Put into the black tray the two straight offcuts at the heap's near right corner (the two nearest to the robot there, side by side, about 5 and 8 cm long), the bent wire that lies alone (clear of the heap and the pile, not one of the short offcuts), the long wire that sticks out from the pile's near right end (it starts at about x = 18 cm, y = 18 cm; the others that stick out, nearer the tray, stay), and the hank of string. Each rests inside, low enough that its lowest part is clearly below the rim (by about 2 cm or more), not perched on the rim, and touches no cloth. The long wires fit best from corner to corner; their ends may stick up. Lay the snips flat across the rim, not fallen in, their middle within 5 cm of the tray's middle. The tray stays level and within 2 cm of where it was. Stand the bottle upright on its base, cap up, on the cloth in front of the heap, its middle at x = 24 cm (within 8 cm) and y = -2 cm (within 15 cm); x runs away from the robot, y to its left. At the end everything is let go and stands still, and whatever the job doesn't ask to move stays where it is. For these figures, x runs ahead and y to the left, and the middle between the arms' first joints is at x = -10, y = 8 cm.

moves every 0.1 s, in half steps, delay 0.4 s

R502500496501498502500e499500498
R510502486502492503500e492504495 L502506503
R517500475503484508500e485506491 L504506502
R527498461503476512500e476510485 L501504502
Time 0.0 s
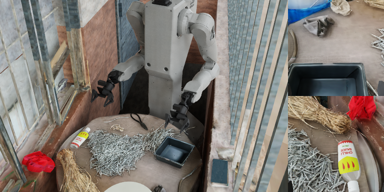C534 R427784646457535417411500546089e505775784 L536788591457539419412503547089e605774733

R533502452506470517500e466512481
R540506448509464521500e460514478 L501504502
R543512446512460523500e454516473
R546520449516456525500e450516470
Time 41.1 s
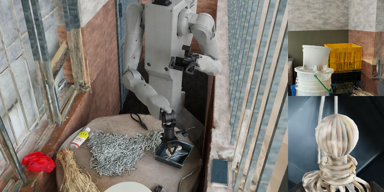C534 R533818579506598480530479407064e483767688 L539702611453477415412500548089e610770739

R487498494
R491496497
R492498498
R491498497
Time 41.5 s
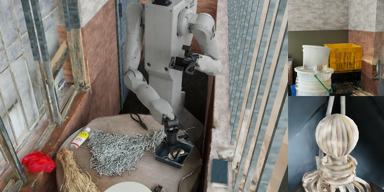C534 R537826580507598484531483407064e485766685 L539702611453477415412500548089e610770739

R492498498
R494498499
hold
hold
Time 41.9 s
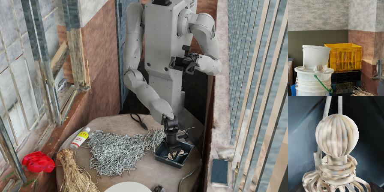C534 R536826579507598484531482407064e485765685 L539702611453477415412500548089e610770739

hold
hold
R500500500500500500514
R500500500500500500510
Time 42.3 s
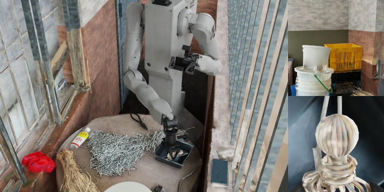C534 R535826579507598483531482407064e484765685 L539702611453477415412500548089e610770739

R500500500500500500505
hold
hold
hold
R500474500494504499500
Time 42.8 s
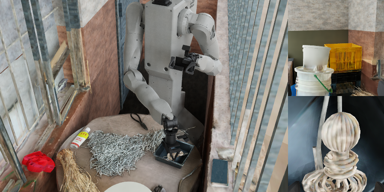C534 R535826579507598483531482407074e484765685 L539702611453477415412500548089e610770739

R499448503491506497500
R494418513483510492500
R488406522479514490500
R473432553486524483500e439532564
R462462577496532476500e442538583
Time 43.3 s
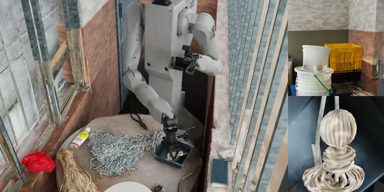C534 R535822579507598481529480406074e483766686 L539702611453477415412500548089e610770739

R440496606500538471493
R432514627501540468493
R433520646502544463493e478556691
R429518663503548460500e497550716
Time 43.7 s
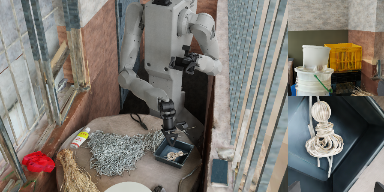C534 R532803583513594467513465407074e475771695 L539702611453477415412500548089e610770739

R422512674500554455494e518540741
R410508689499562451500e540528772
R397508712500570445494e567512802
R384510737501578440500e595490831
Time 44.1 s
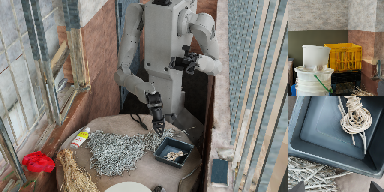C534 R521804601521591463485466407064e468779717 L539702611453477415412500548089e610770739

R372512759501586435495e631466856
R356514782501596428500e664436875
R348530791505604430500e688414871
R339544804509612432500e708394866
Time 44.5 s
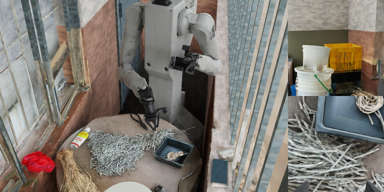C534 R513804614528586458464469412055e471783738 L539702611453477415412500548089e610770739

R342554797510610439500e710384838
R349560789512608445500e709378812
R362556766512598452500e686382780
R373552742512588459500e661388746
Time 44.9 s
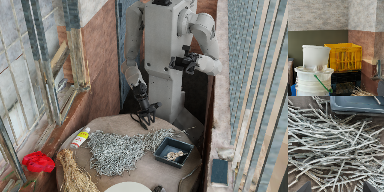C534 R507805627534582453446476419051e478783757 L539702611453477415412500548089e610770739

R387546716512576466500e638396713
R403540689511564474500e616406680
R422532660510552479500e596418645
R442524628509540485500e576432613
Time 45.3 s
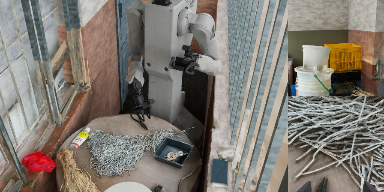C534 R500807639535578448429485431051e490780774 L539702611453477415412500548089e610770739

R464518595507528488500e555450581
R486510559505516492500e534468549
R507504522
R510494493
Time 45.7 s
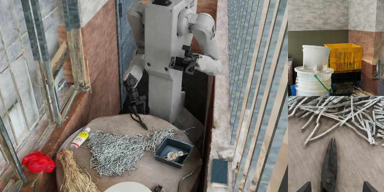C534 R491811655531576443416495447051e500774790 L539702611453477415412500548089e610770739

R502494492
R502496496
R502498499
hold
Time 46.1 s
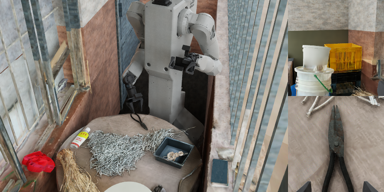C534 R487814665528577443411500455051e505768799 L539702611453477415412500548089e610770739

hold
hold
R509512485501498502500
R515524471
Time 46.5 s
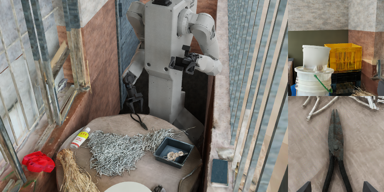C534 R487813665529576442411500455051e506768798 L539702611453477415412500548089e610770739

R519540456504498502500
R518550450505498504500
R513546461
R504538476e515512469
R498530489501500502493e517504482
R504526495502500499493
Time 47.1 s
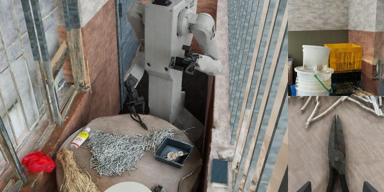C534 R491818659529577444411500454051e506771794 L539702611453477415412500548089e610770739

R504524495502500499494
R504524495
R501512494499500503495
R498504497
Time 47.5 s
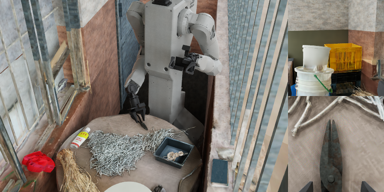C534 R492825654529578444412499453046e507773788 L539702611453477415412500548089e610770739

R500504500
R500504500
R498504501
R498504501
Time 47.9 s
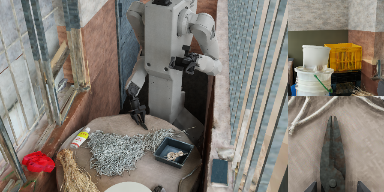C534 R493828654529578445412499453039e508774787 L539702611453477415412500548089e610770739

R498504501500500500462
R498504501500500500462
R497504499501502502478
R498504501500500500478
R498502501500500500478
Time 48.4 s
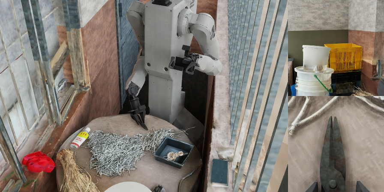C534 R493828654529578445412500453031e508774787 L539702611453477415412500548089e610770739

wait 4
R504480495502494499490
R506456491502486499490
R515420471498474501490
R525390450494464502490
R542396418494456502490
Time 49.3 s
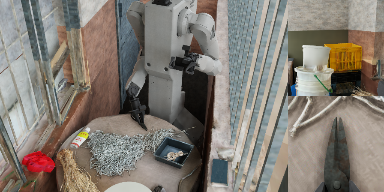C534 R493828653529578445412499453023e507774786 L539702611453477415412500548089e610770739

R550414396494452502490e427542369
R566438381496448500490e442538337
R588446364497442499490e448532310
R603450346496442498490e461522289
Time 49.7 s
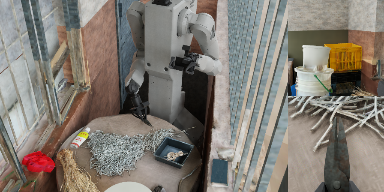C534 R499816649539579453423501437023e497778780 L539702611453477415412500548089e610770739

R612454330496444500490e471510271
R620466313496456500490e493498269
R630474304497466499490e515486269
R638484297497476499490e534474273
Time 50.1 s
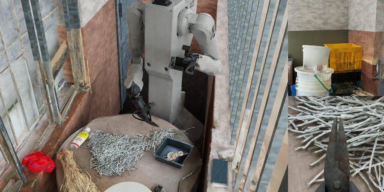C534 R507811635548579463439501421023e488783762 L539702611453477415412500548089e610770739

R643490293497482499490e547460279
R641492299496488500490e551450291
R607486349496492498490e527458342 Le498500501
R600486364496494498490e525452358
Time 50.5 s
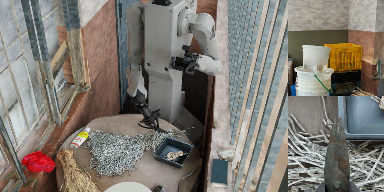C534 R519810616554579471452501412023e487784738 L539702611453477415412500548089e610770739

R575488392e517456387
R542482437e499472432 Le500500500
R529482460
R512488478
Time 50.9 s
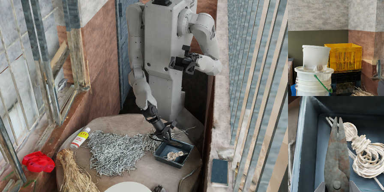C534 R537813592555579474456500410023e492779714 L539702611453477415412500548089e610770739

R508494490e496494486
R512482497
R507482496
R502484496
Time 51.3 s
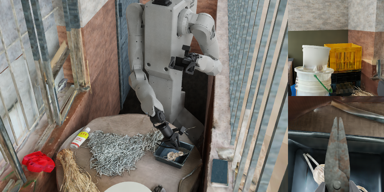C534 R545813579555579473457499410023e493774700 L539702611453477415412500548089e610770739

R502486496
R503488498
R502492499
R502496499
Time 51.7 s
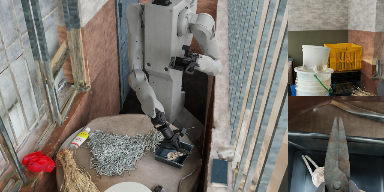C534 R546813579555579474458500409023e493773699 L539702611453477415412500548089e610770739

hold
hold
hold
R495516503
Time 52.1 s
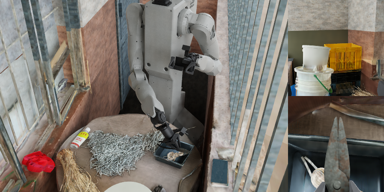C534 R546812579556579473458499409023e492773699 L539702611453477415412500548089e610770739

R490530507
R488536508
R490536507e472502501
R496522505e473500499
R493514504
R491508501501500502517
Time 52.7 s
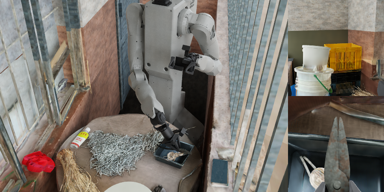C534 R545814578556578473458499409023e492773699 L539702611453477415412500548089e610770739

R497508502501500502518
R497506502501500502516
R498508504
R498508504
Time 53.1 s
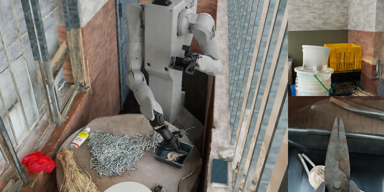C534 R545816579557578473458499409024e489774699 L539702611453477415412500548089e610770739

R499506503
R499504503
R499484503500500500512
R497466502500500500512
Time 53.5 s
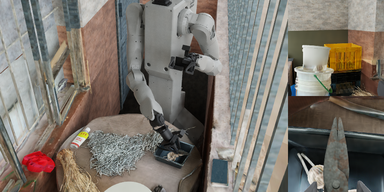C534 R545816579556578473458499409040e489774699 L539702611453477415412500548089e610770739

R494442502500500500525
R493428500498500501520e463496491
R491436497497500502520e462494489
R488450496498500501511
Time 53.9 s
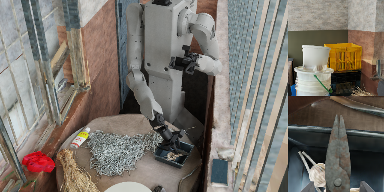C534 R545816580556578474458500409048e488774699 L539702611453477415412500548089e610770739

R490476495498502501505
R494494499
hold
R499504503
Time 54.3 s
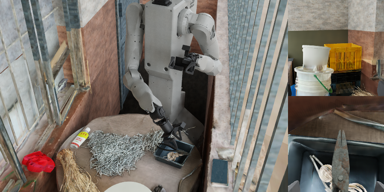C534 R545803580556578474459499409077e484773698 L539702611453477415412500548089e610770739

R499504503
hold
hold
hold
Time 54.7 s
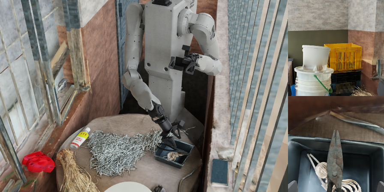C534 R543801579556578473458499409079e482773697 L539702611453477415412500548089e610770739

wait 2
R497500499501500497500e500500500
R490498495500506496500e500504507
R477496491496512493500e498508516
R461496487493520490500e497512525
R446496487494524487500e497516535
R431500490496530486500e497518543
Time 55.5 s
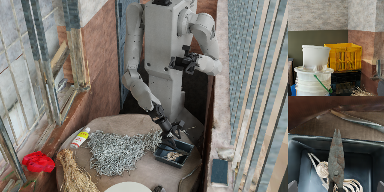C534 R543801580556578473457499410079e482773698 L539702611453477415412500548089e610770739

R416500492495536484500e497520550
R400502496495540484500e496522557
R382508505494544487500e496522564
R366512513494546487500e495522570
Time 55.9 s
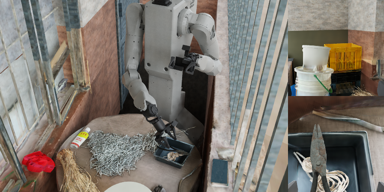C534 R534800576557573461444499417079e482775703 L539702611453477415412500548089e610770739

R354516525497548488500e496520574
R341522538499552491500e497518576
R336522552498552494500e496516579
R334524567500550496500e497514580
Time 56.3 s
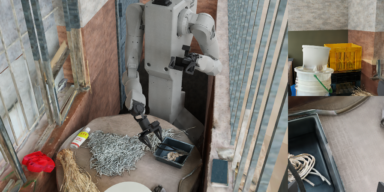C534 R511799574548564441422502438079e481779714 L539702611453477415412500548089e610770739

R332526580501550497500e497510580
R335522590502550499500e497508580
R344518598503546501500e496504579
R355514603504544502500e497502573
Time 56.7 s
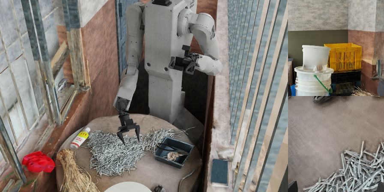C534 R476802581526560425404506472079e480783728 L539702611453477415412500548089e610770739

R366510606505540504500e497500569
R383506602505534504500e498498563
R399502594505530504500e497496554
R417500582503526505500e497496547
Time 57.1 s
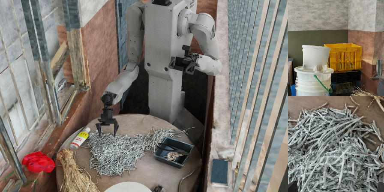C534 R441806599497561421400506508079e479784743 L539702611453477415412500548089e610770739

R436498567502522503500e499496539
R458498549501514502500e501496528
R475496528501508502500e501498516
R490496511e499500506
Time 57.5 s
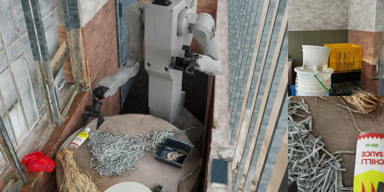C534 R416807619475563427406502533079e479784755 L539702611453477415412500548089e610770739

hold
hold
hold
hold
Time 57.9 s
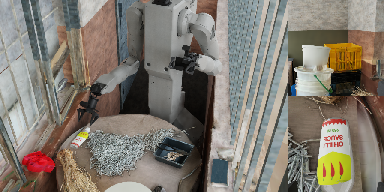C534 R407807628467564430409499542079e478783760 L539702611453477415412500548089e610770739

R495518489505500497500
R490538478508498495500
R484556465515498493500
R477556458516498495500
R479548461509498496500
R484540472
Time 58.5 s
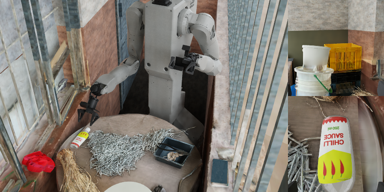C534 R408809628468566432409500542079e478783759 L539702611453477415412500548089e610770739

R488536482
R491538487
R498522489
R500506493e490498499
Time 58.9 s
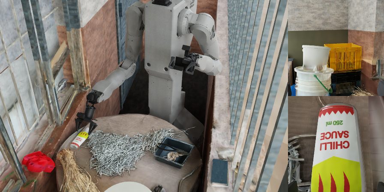C534 R405820621472572437409500541079e472783750 L539702611453477415412500548089e610770739

R501498494500500500495e491498501
R498496497500500500495
R494498499500502500491
R494498499498502501491
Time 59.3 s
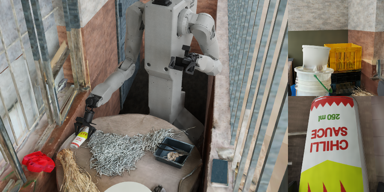C534 R403827619472573437409500541079e471783748 L539702611453477415412500548089e610770739

R499498498498500501491
R503500498500500500491
R500500500500500500491
R500498500500500500491
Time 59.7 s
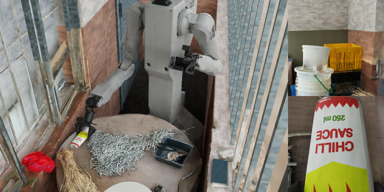C534 R404827619472573437409500541069e470783748 L539702611453477415412500548089e610770739

R500498500500500500491
R500500500500500500491
R500500500500500500495
R500500500500500500495
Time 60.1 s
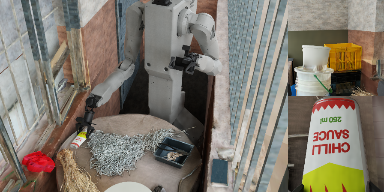C534 R403826619472573437409500541057e470783748 L539702611453477415412500548089e610770739

R500500500500500500495
R500500500500500500506
hold
hold
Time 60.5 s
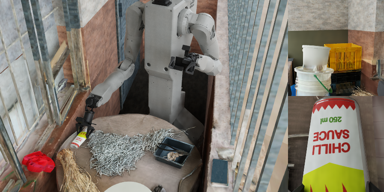C534 R403826619472573437409500541057e470783748 L539702611453477415412500548089e610770739

R502480503
R503458508
R513426513
R517406520
R521424517495486518500
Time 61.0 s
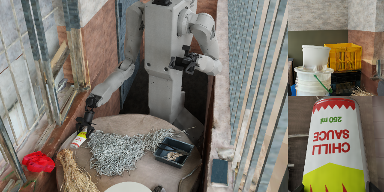C534 R404826619472573438409500541057e470783749 L539702611453477415412500548089e610770739

R519454511492472536500
R515476519495466544500e422472593
R511476524495468544500e421466587
R509468518493470545500
